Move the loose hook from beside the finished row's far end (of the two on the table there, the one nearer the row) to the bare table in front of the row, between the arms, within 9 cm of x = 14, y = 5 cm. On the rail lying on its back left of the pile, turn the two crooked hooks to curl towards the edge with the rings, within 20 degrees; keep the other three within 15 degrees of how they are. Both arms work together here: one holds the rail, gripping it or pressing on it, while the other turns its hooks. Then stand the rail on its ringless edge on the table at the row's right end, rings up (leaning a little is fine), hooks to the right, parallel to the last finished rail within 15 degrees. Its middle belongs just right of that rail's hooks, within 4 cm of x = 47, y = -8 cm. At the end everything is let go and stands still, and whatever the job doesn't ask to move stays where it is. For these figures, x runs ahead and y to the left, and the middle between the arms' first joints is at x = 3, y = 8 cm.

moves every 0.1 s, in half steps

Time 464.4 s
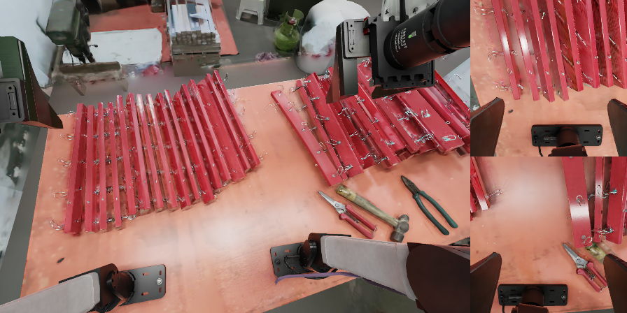C565 R560566312495587549599498514087 L423568292495589545599499512087

R488520519
R476540539504502502500
R463554555506504501500
R473536549508506502495
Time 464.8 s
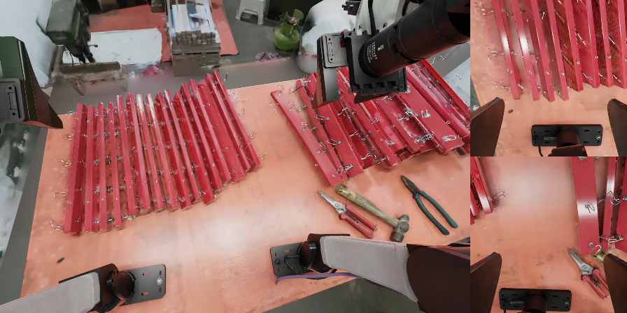C565 R555573315493589546599499517086 L423568292495589545599499512087

R476528557513510500491
R476532566515512501493
R467550571511510501500
R475538559511510501500
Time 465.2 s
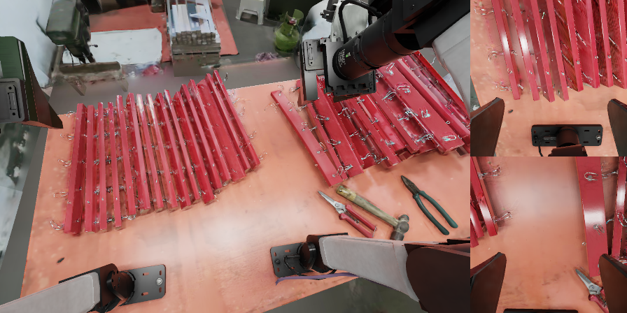C565 R551580322493587549599499515079 L423568292495589545599499512087

R476536562511510501495
R474536565513512502495
R466548572513512502500
R473540558511510501500
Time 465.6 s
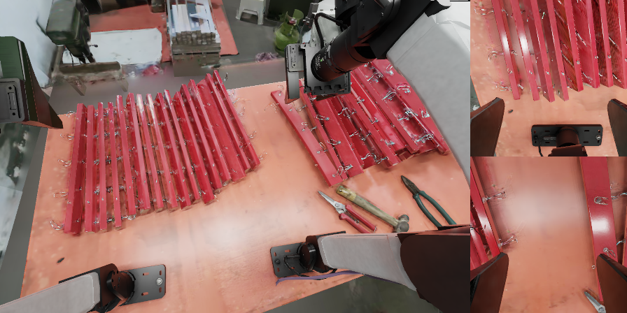C565 R546588329494586551599499513075 L423568292495589545599499512087

R474540561511510501495
R472538564513510502495
R466548572513510502500
R473542558508510502500
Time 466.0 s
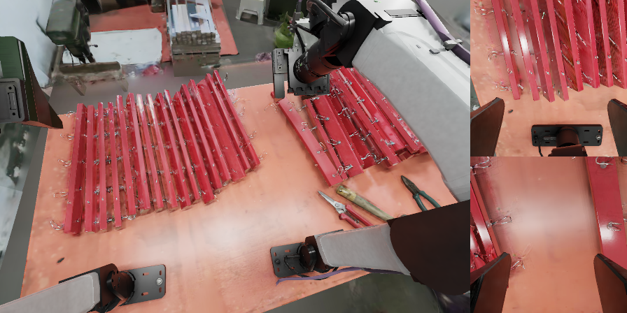C565 R542594336494585553599499512070 L423568292495589545599499512087

R473542558510510503494
R471540564513510502494
R467546566513510502500
R470542556509510500500
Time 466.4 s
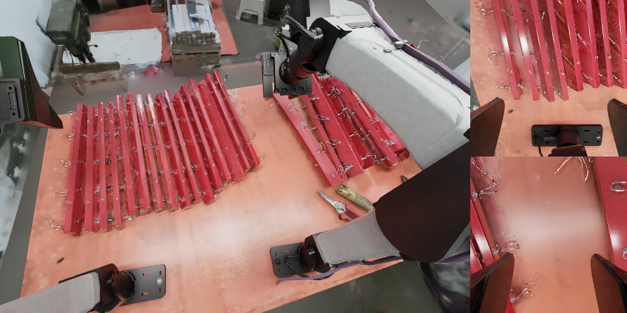C565 R537603344495583555599499510065 L423568292495589545599499512087

R475536550508510502495
R479528546508510502495
R483524543508508502500
R483522538509508500500
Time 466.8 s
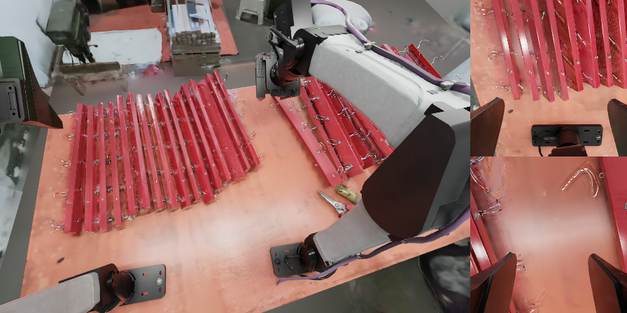C565 R534608349496583556600500508061 L423568292495589545599499512087

R485516535509508500500
R485512530508508502500
R488512528506506501500
R489514526506506501500
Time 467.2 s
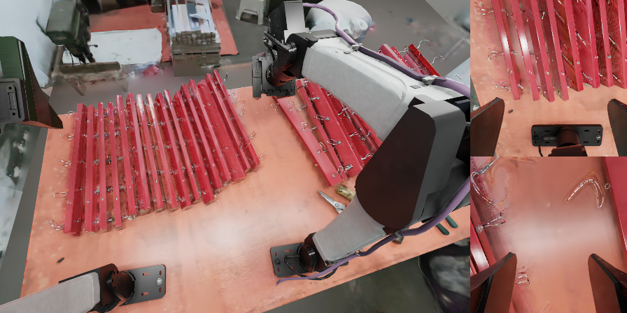C565 R533611352496582557600500508061 L423568292495589545599499512087

R489512526506506501500
R488510525506506501500
R489508521504506500500
R493506519504506500500
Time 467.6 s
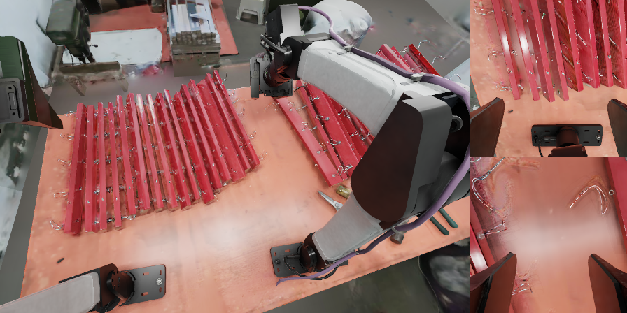C565 R531613353496582558600500507061 L423568292495589545599499512087

R495500515504506500500
R496496516504506500500
R495496515504506500500
R495496515504506500500
R496496513504504500500
R495496515504504500500
R495496515504504500500
R496496513504504500500
R495496515504504500500
R495496515504504500500
R495496515504504500500
R496496513504504500500
R495496515504504500500
R496494513504504500500
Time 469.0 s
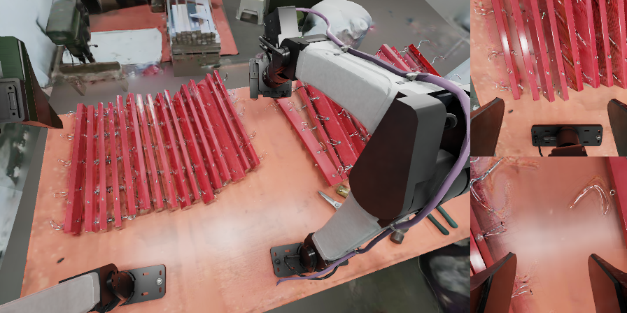C565 R531613354497582558600499507061 L423568292495589545599499512087

R496492513506504501500
R496490513506504501500
R496490513506504501500
R496492512
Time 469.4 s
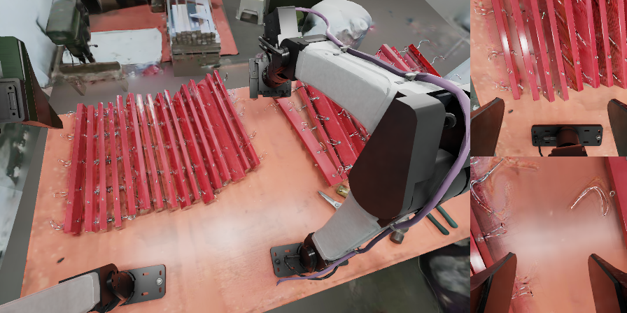C565 R531613354497581558600499506061 L423568292495589545599499512087

R496492512
R496492512
R497492510
R497492510
R497492510
R497492510
R488498514498516508495
R480504517494528517495
R473510518488538523492
R475518505482544527494
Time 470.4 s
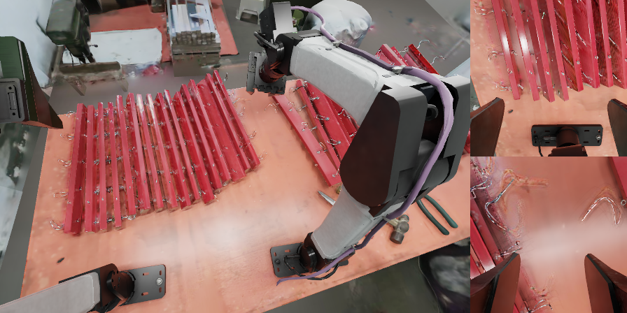C565 R528613359497581559600507494053 L423568292495589545599499512087

R477522497478546527491
R477524493475548528494
R476524490473548527492
R475526488472548529494
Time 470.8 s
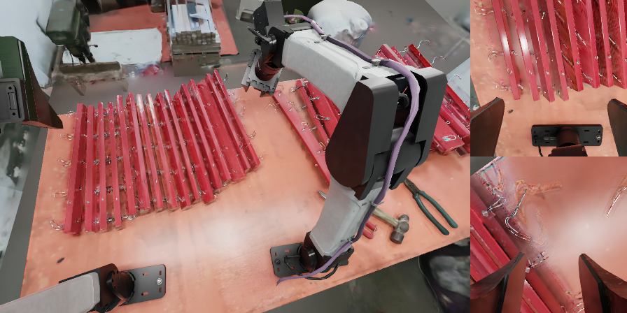C565 R524616361499585553594520471043 L423568292495589545599499512087

R475526488472548529491
R473528487471546530494
R469526487471546530492
R468526484471546532495
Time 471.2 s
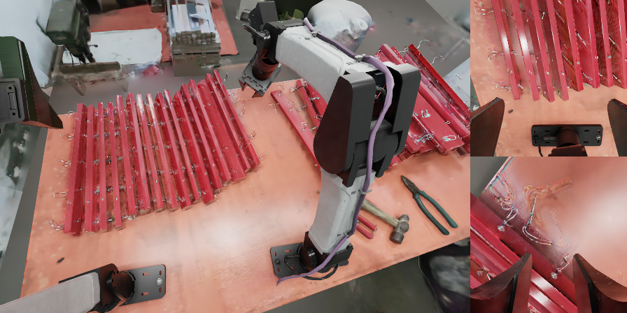C565 R520619364499588547581528449033 L423568292495589545599499512087

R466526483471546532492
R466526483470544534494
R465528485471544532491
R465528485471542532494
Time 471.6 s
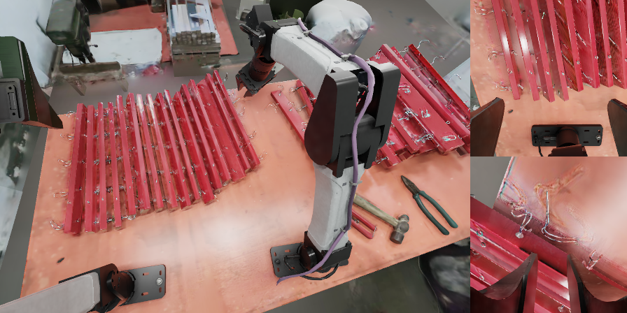C565 R516622366496591541563534430023 L423568292495589545599499512087

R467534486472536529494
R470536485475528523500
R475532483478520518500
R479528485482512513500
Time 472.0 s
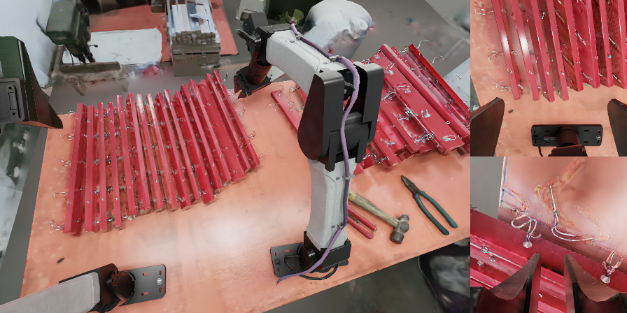C565 R513626367493593537549535420019 L423568292495589545599499512087

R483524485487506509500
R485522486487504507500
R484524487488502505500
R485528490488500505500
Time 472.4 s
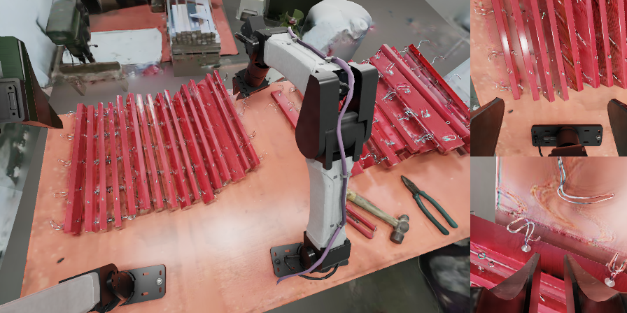C565 R512629367492594534545534418019 L423568292495589545599499512087

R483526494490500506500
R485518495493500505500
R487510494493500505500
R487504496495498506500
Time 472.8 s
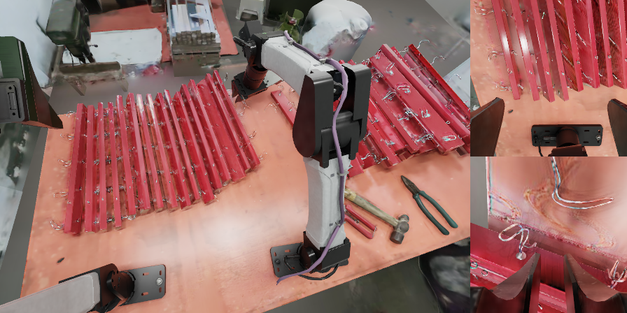C565 R511631366493594533545532417019 L423568292495589545599499512087

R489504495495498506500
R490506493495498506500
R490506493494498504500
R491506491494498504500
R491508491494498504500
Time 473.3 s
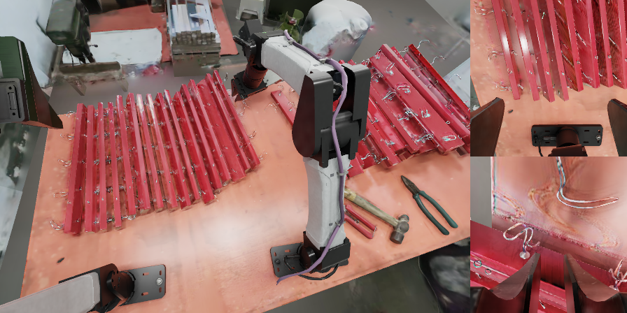C565 R511631367492594533545533417019 L423568292495589545599499512087

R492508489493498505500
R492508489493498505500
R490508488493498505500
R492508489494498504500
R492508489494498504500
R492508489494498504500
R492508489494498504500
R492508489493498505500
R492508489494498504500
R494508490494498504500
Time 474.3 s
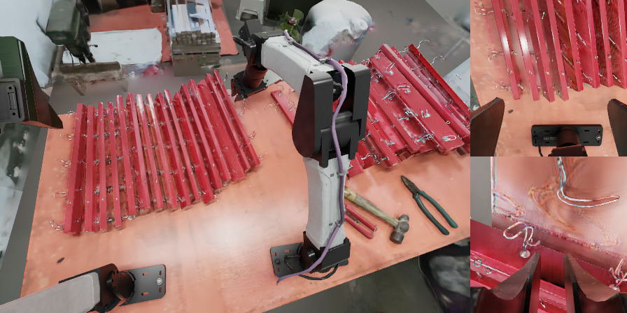C565 R511631367492594533545533417019 L423568292495589545599499512087

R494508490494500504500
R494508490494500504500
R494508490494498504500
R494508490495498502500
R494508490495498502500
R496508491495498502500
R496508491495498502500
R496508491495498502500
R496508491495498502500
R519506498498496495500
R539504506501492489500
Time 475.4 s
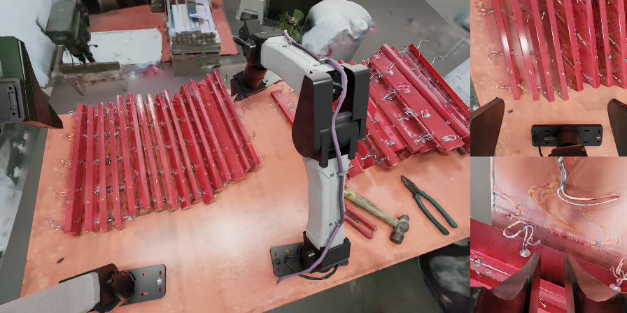C565 R510631367491594533545533417019 L423568292495589545599499512087

R541504507501492489500
R546504516503490486504
R551504523504492482500
R551506528505492480500
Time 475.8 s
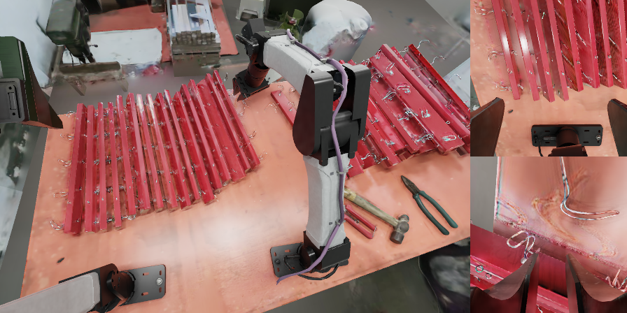C565 R513631369493594535549534420022 L423568292495589545599499512087

R545506518504494482500
R539506515502494483507
R537506516502496483507
R536506518504496484500
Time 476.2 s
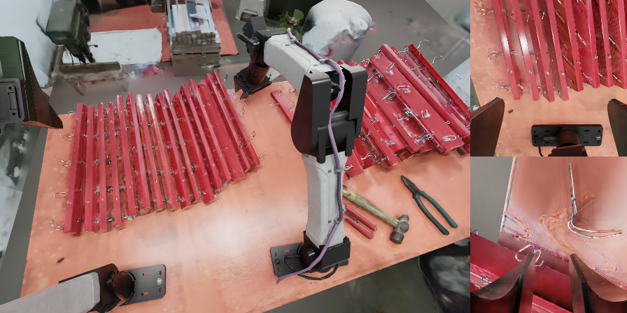C565 R515631372496593537552534422029 L423568292495589545599499512087

R538510512502496483500
R539508515501496485500
R538508519501496485500
R537506516501498485500
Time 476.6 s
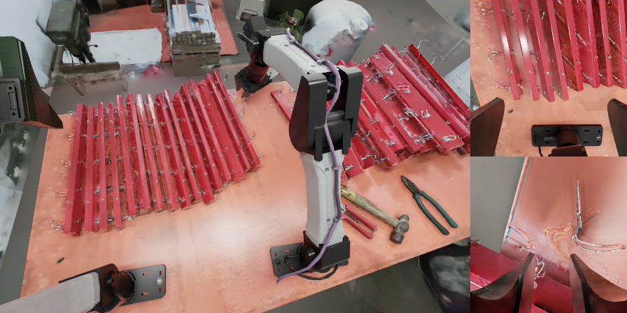C565 R516632375498592539555534424029 L423568292495589545599499512087

R535506506500498487500
R532504498497500487500
R530504497496500489500
R529504496496500491500
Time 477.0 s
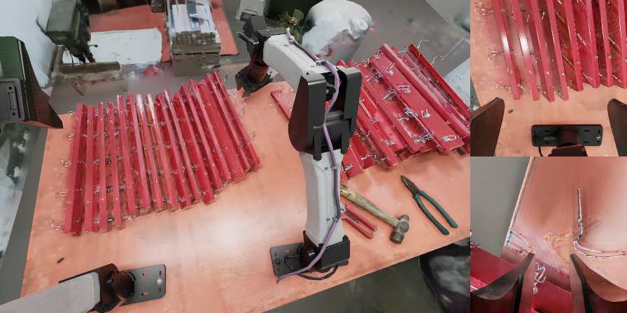C565 R517632376499592540556534424029 L423568292495589545599499512087

R529504496496500491500
R529506496496500491500
R530506495496500491500
R530506495496500491500
R530506495496500491500
R530506495496500491500
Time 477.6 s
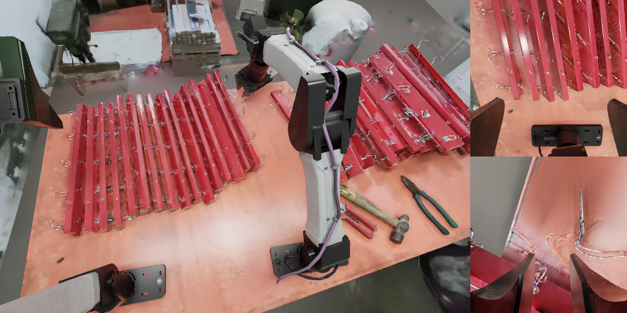C565 R517632376499592540556534424029 L423568292495589545599499512087

R530506495496500491500
R525506495496500491500
R516504495496500494500
R507502495
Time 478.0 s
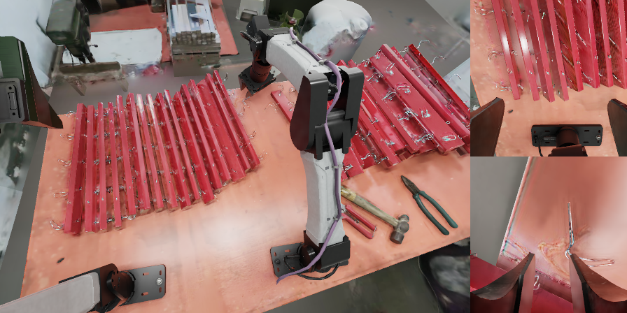C565 R520633376502592539557532424029 L423568292495589545599499512087

R502500496
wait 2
R504512496
R511524492
R514534489
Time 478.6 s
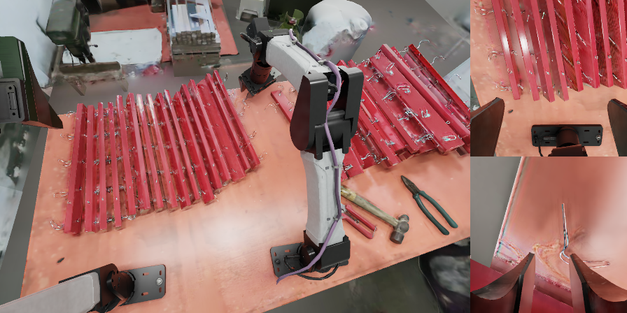C565 R521634375502592538557530424029 L423568292495589545599499512087

R513536491499500497500
R506520505
R504522506507500499500
R504522502
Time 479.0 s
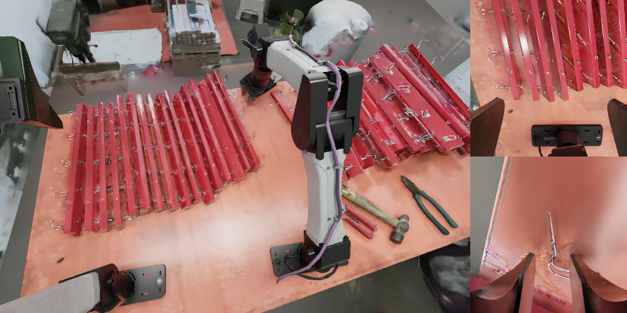C565 R522637374503593538557529424029 L423568292495589545599499512087

R504522500
R504526497501500498484
R504530496500500500484
R503530495498500499477
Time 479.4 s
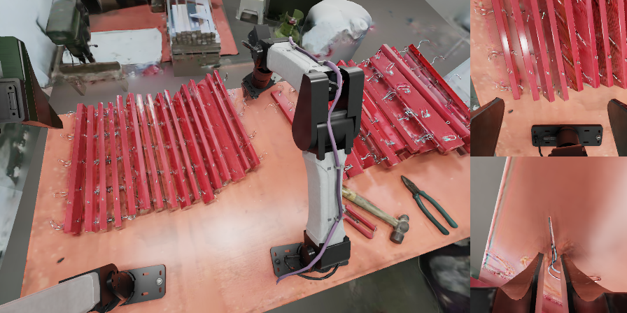C565 R522638375503592539557530424013 L423568292495589545599499512087

R502526496498500499487
R501524494
R501524494
R501524494
R502500492
R502476492
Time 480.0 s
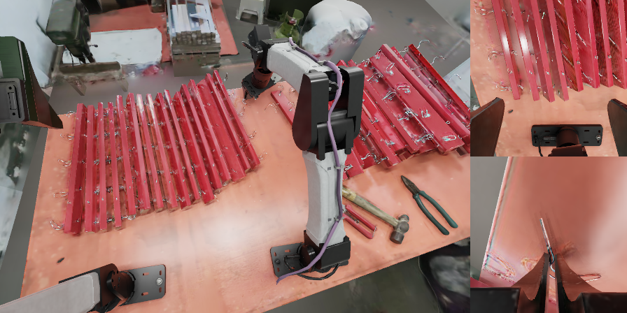C565 R522638375503592539557531424004 L423568292495589545599499512087

R506442483
R510408476
R508420479
R506430483
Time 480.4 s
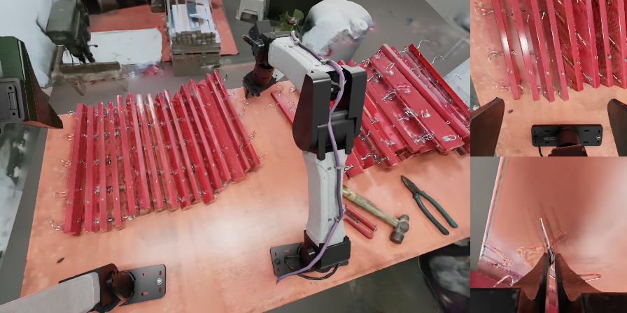C565 R523635373504594535558527423004 L423568292495589545599499512087

R504434493508500502497
R501434498512500504497
R501432503512500504497
R501436503512500504497
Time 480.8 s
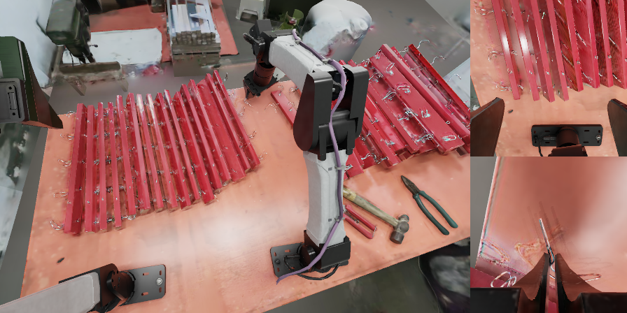C565 R524634372504594534558526423004 L423568292495589545599499512087

R500440500512500504497
R499440502512500504497
R497440501512500504497
R498442499510500503497
R498442499510500503497
R499442502510500503497
R500442500510500503497
R499442502512500504497
R499442502512500504497
R499442502512500504497
R499442502510500503497
R498442499510500503497
R497442501512500504497
R499442502512500504497
R499442502512500504497
R497442501510500503497
R500442500510500503497
R499442502512500504497
R499442502512500504497
R507430477512498504497 L521508508500498496493
R514418449512496504497 L538514517500496491493
R520408428512494504497 L555520523500496487495
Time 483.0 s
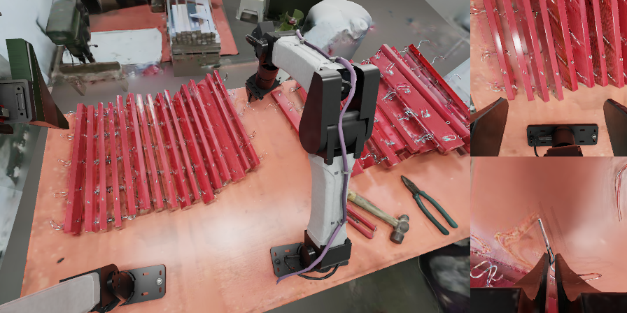C565 R526632365505595531559522422004 L427569293498590544599497511080

R520406432517492506497 L560520528503492486492
R518420437519492507497 L558520531504490484492
R517438435516490508497 L558518531504488484495
R514452431514490507497 L559516534505488485492
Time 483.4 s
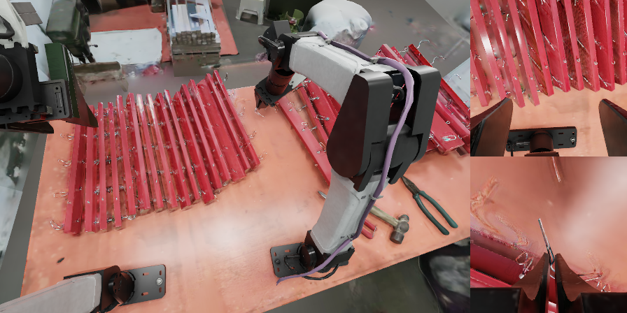C565 R531625353505595532561523424004 L435573296503590543599491513073

R512456430513490509497 L561518535504488484493
R512454428515490510497 L561520535504488484500
R512456428517490511497 L558520536504486484492
R512460428517490511497 L560522537502488483492
